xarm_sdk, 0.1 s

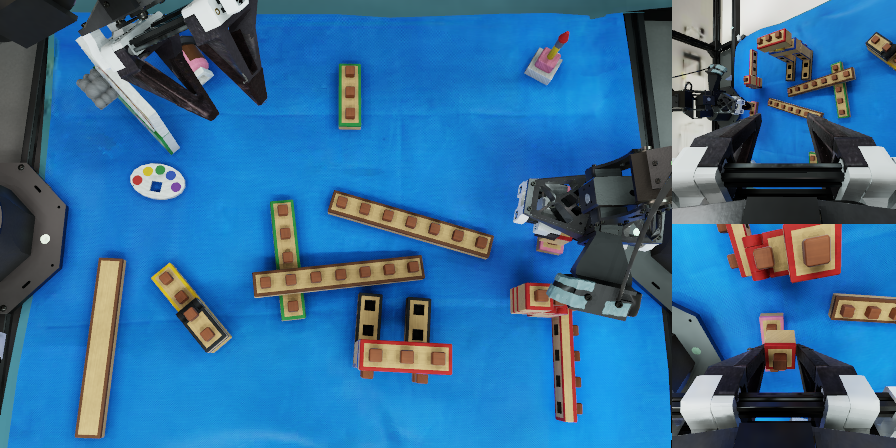R -1 -272 69, 1 0 -100, 22 98 0, 31. L 51 102 325, -60 -46 -65, 0 82 -57, 51. Camera -163 15 770, 23 -1 -97, 0 -100 1
right.set_servo_cartesian([-1.1, -271.8, 69.2, 179.7, 0.2, 167.2])
right.set_gripper_position(410)
left.set_servo_cartesian([50.8, 101.7, 325.3, -138.7, -29.5, 156.4])
left.set_gripper_position(685)

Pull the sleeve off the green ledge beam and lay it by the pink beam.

right.set_servo_cartesian([-5.8, -281.6, 59.3, 180.7, -0.2, 168.0])
right.set_gripper_position(0)
left.set_servo_cartesian([53.3, 98.9, 325.1, -138.8, -30.0, 157.2])
left.set_gripper_position(693)
